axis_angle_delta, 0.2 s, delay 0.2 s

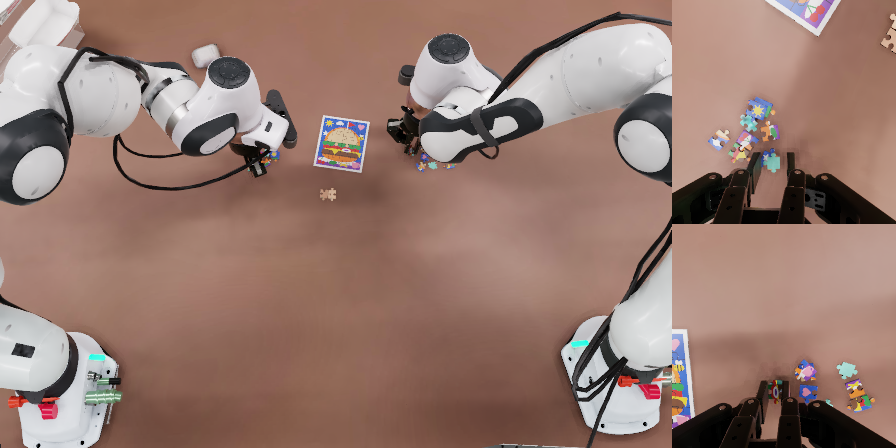R 452 -171 26, 0 6 -100, -15 -99 -6, 17. L 423 174 20, -1 0 -100, -93 -36 1, 25. Camera -187 17 1302, 34 -1 -94, -3 -100 0

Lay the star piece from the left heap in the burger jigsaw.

right position: 0.0 0.0 0.0; gripper: 1.7
left position: 0.1 0.3 0.3; rotation: 0.28 -0.58 0.76 1.1; gripper: 2.6
